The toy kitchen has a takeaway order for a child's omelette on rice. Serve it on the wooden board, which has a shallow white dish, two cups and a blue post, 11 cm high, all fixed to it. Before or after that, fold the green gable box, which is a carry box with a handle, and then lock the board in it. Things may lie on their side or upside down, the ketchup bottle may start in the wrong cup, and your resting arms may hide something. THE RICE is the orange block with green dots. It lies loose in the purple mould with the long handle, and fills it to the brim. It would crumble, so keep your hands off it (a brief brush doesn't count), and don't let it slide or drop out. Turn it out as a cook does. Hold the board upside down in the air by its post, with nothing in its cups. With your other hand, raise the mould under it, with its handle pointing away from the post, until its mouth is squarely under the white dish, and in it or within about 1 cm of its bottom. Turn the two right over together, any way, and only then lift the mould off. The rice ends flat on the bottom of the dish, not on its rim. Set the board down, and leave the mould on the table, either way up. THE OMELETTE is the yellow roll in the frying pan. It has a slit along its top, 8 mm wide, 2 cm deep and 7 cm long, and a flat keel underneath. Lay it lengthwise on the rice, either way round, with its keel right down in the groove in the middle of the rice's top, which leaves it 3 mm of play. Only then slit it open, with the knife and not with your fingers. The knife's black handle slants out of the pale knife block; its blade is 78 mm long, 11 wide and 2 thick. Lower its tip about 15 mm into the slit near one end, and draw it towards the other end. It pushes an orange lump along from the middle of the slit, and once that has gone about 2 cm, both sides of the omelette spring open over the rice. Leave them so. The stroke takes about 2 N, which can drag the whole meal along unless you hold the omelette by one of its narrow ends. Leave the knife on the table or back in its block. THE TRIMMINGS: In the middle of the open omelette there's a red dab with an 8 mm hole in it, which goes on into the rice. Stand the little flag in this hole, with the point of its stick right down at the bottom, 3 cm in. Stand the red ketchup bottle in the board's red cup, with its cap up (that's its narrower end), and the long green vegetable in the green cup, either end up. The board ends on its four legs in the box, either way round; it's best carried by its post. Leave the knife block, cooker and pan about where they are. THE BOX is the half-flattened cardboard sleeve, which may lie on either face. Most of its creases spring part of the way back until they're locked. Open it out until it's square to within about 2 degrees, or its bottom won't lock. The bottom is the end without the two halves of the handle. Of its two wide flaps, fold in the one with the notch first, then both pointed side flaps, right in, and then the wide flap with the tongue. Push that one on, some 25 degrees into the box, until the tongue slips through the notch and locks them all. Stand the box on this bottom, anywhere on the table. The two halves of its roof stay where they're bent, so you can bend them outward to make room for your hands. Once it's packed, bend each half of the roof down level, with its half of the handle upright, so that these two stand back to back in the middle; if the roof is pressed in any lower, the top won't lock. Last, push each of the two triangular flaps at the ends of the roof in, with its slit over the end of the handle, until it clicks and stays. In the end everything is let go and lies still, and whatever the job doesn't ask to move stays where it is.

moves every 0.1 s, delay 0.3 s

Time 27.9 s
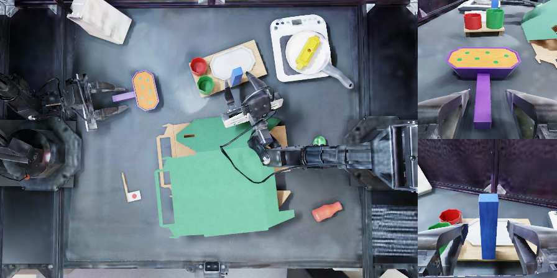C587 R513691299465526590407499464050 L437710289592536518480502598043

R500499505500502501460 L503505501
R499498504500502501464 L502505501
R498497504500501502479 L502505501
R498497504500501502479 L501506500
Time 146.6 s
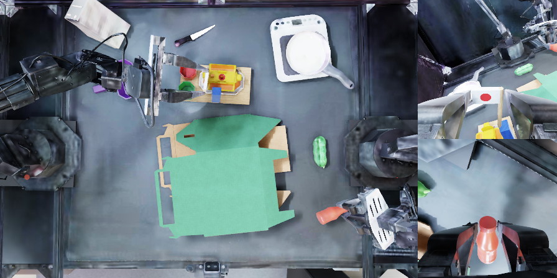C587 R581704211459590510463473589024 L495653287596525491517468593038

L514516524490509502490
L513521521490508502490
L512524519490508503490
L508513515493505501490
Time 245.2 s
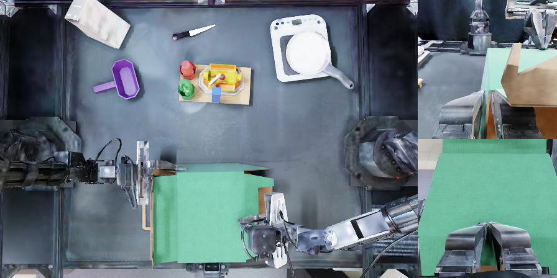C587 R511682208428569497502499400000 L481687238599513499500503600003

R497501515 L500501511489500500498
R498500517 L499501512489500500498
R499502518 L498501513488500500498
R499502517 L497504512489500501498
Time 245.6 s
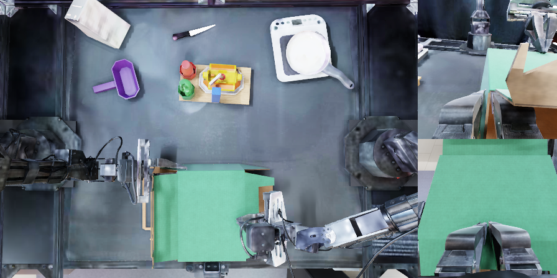C587 R510681210427569497502498400000 L481687239599512498501512599003

R499503517 L497505512489500501498
R499503515 L496506509491500502498
R499503513 L496507508492500502498
R499503510 L496507505495500502498
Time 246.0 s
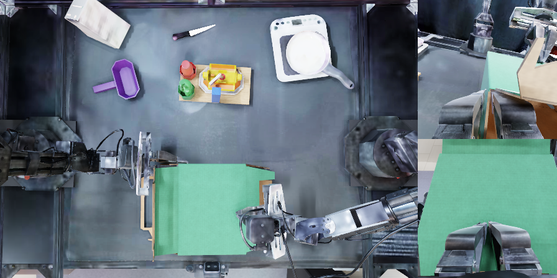C587 R510681213427569497502498400000 L482686243599511496501523597003

R499503508 L496507503497500502498
R499503507 L497507501
R499502506 L496507501499500503498
R500502503 L496507498503500503498
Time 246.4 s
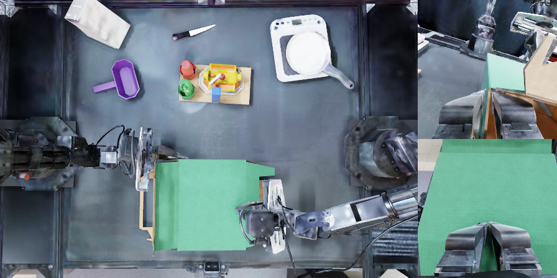C587 R510681216427569497502498400000 L482685245599509495502530595003

R499502499 L496506495506500503498
R499501496 L497505493508500503498
R500502492 L497505491510500502498
R499501492 L497505491508501502498
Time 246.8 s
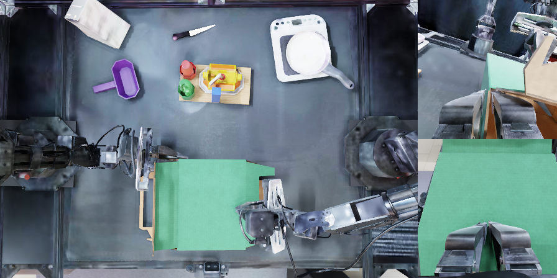C587 R510681216427569497502498400000 L482685245599509496501530596003

R499501493 L497505492506501502498
R499501495 L497504494504501502498
R499501496 L497504495503501502498
R504498501500501501500 L498504496
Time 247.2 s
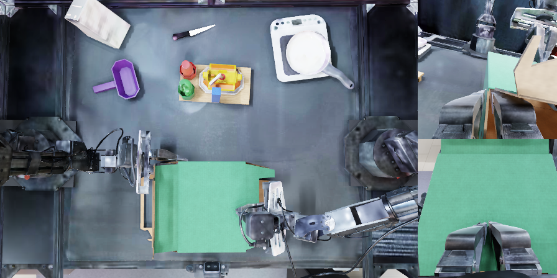C587 R510681214427569498501498400000 L482686243599511498499521598003

R509494505500501502500 L498504496
R516495511500500504500 L498503497
R518496512500499505500 L498503497
R516497511500499506500 L499502498
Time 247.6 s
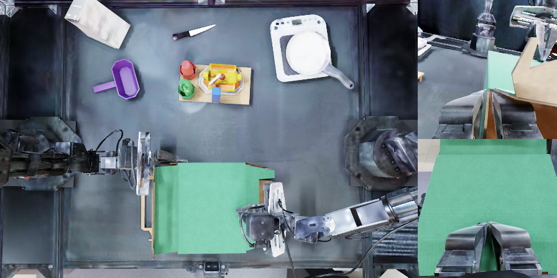C587 R511681215427569498500498400000 L482686243599511498499520598003

R509497507500499504500 L499502499
R508497505500499503500 L499501499
R508498505500499503500
R508498505500499503500
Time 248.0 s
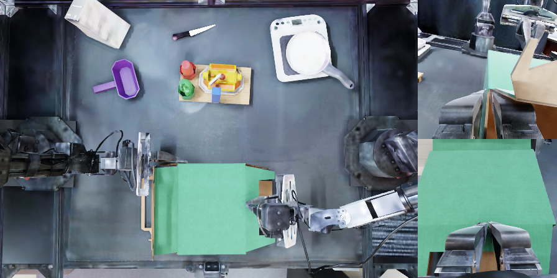C587 R516681219424565499500498400000 L482686242599512498500519598003

R506498504500499503500
R505498505
R505498505500499502500
R506498505499500503500
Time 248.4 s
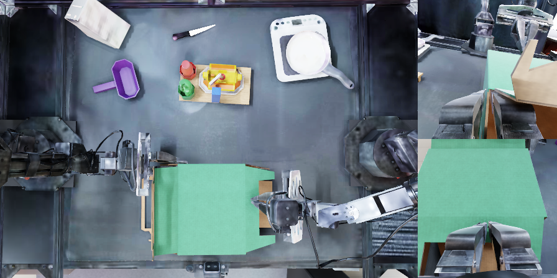C587 R520681221422563499500498400000 L481686242599512498500518598003

R504498505
R501499502
hold
hold
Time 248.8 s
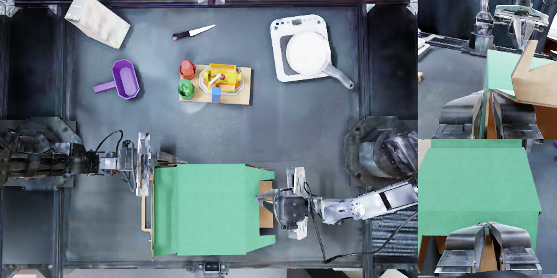C587 R522681223421561498501498400000 L481686242599512498500518598003

hold
hold
hold
R500499497
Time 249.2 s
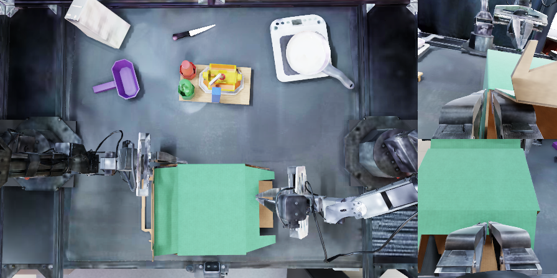C587 R522681223421561498501498400000 L481686242599512498500518598003

R500500492500501500500 L500501499501500500498
R498506492 L499501498
R496512492500500501500 L500500498502500500498
R495511495501499505500 L500500498502500500498
R497510497502499508500 L500500498503500500498
R498511497503497510500
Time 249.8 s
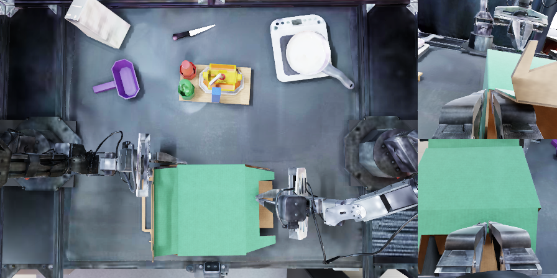C587 R521683222420560499498496400000 L481686241599512497500517598003

R498512497504497511500 L500499499502499500498
R495512498504497514500 L501499499502499500498
R492511497504498516500 L501499499503499499498
R489510498504498519500
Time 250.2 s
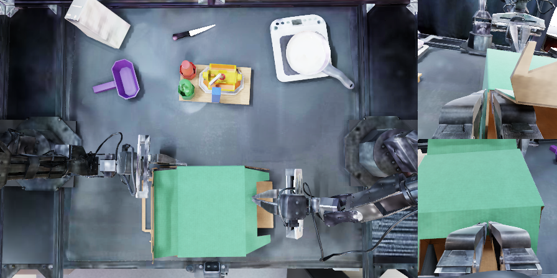C587 R520685222415552500497494400000 L481687241599513497501515599003

R487509498504498521500 L501499501
R491505498503498515500 L502500502
R496501498502498508500 L502499503
R509488498499498505500 L502499503
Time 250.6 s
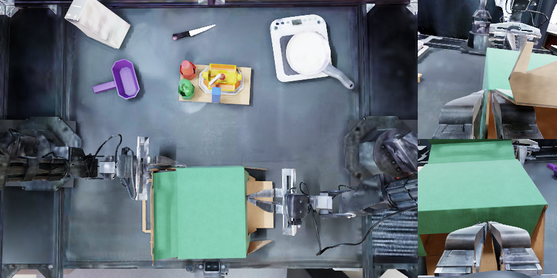C587 R516689221405531500499496400000 L481687240599513498501512599003

R520477498497498506500 L502499503
R522473498496499507500 L502499503
R519469489495498508500 L502499502
R516467484493498508500 L501499502
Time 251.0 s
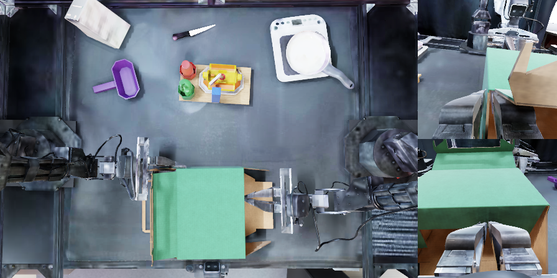C587 R516688221403525499500496400000 L481687239599513498501512599003

R516463480492498509500 L501499502
R512475487495499507500 L501499502
R508485480496501504500
R505490471496504502500
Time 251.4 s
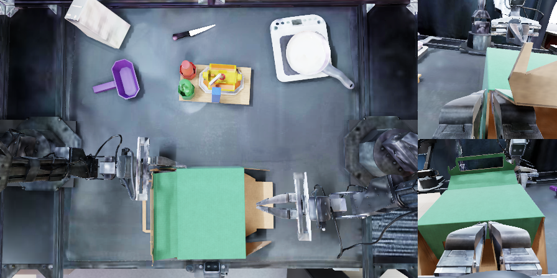C587 R523676216401515495504487401000 L481687239599513498501512599003

R505489458495503501500
R503500456497506499500
R500510460498508497500
R498516461500510496500
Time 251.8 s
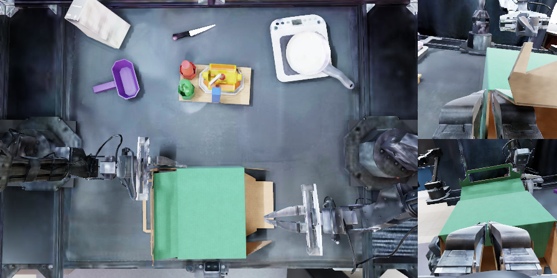C587 R525673210401512496502483402000 L481687240599513498501512599003

R499510473500507497500
R499515477501507497500
R498523477503508497500
R498529473504509496500
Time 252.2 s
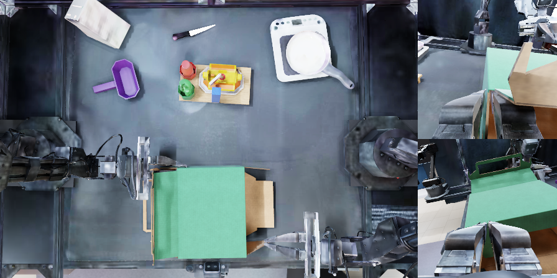C587 R525677196402517505491481402000 L481687240599513498500512599003

R500519479503506497500
R500522484503505497500
R499528486505505497500
R499535485506505496500
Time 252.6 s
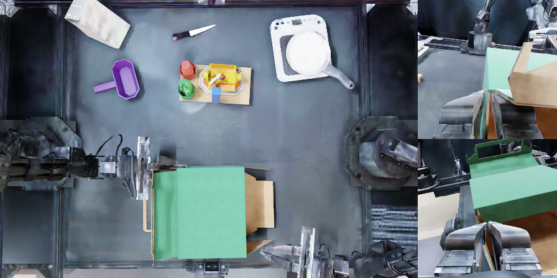C587 R525686189404522515481486403000 L481687240599513498500512599003

R500523488504503498500
R500520495504502498500
R499522500506501499500
R498515509504501499500
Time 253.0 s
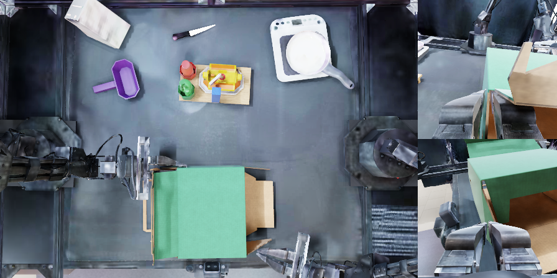C587 R524697186406526522475492403000 L481687240599513498500512599003

R496505518
R492498523
R490496523
R489494519
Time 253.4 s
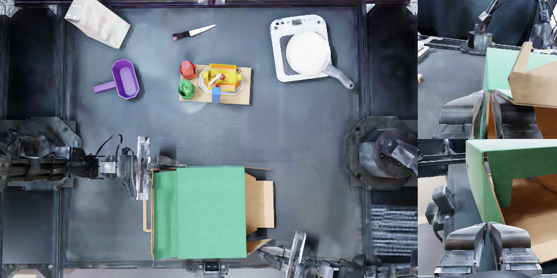C587 R524704187407527524475497403000 L481687240599513498500512599003

R492493513
R492493509
R492492507
R491492507
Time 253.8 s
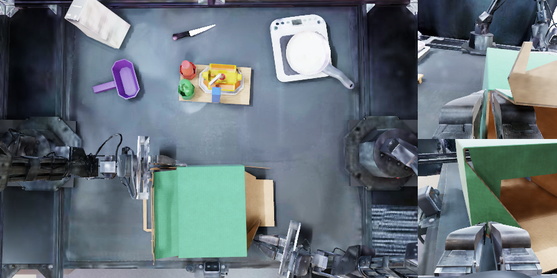C587 R521705193407527524475498403000 L481687240599513499500512599003

R489492509
R489492509
R489492508
R491492508
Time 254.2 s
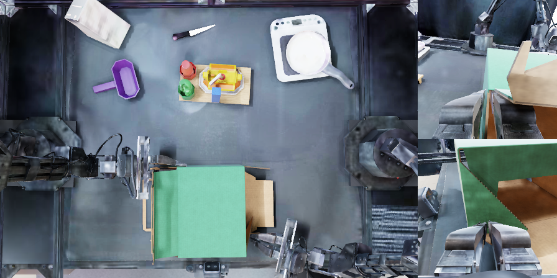C587 R519705194407527523476499403000 L481687240599513499500512599003

R493491506
R495492504
R496491503
R497491502
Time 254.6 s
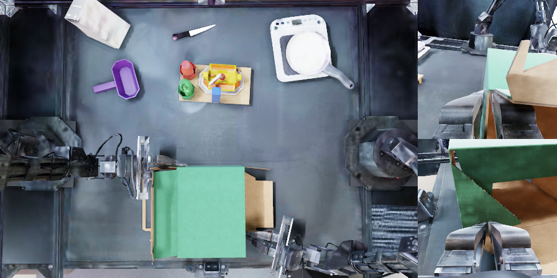C587 R517705195407527524475499403000 L481687240599513499500512599003

R496491503
R497492502
R498494501
R500497499
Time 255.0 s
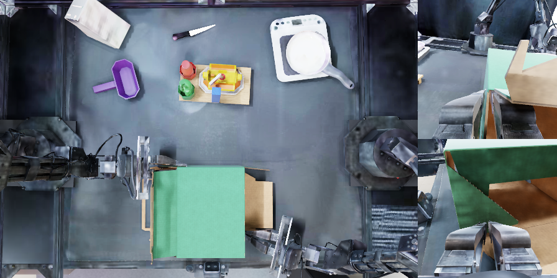C587 R516705196407527524475498403000 L481687240599513499500512599003

R500498499
hold
hold
hold
